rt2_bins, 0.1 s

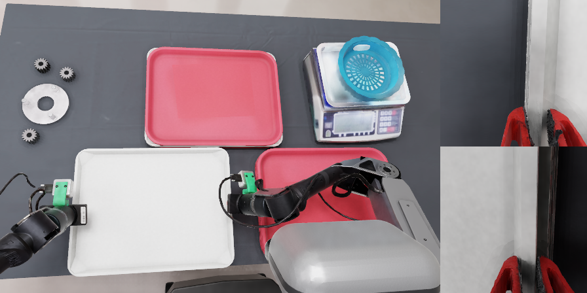R 267 47 80, 15 33 -93, -3 -94 -34, 7. L 277 484 80, 28 0 -96, -2 -100 -1, 10. Camera 183 206 1010, 27 -14 -95, -7 -99 13

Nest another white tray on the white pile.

0 128 128 127 128 128 128 255 128 128 127 128 128 128 255
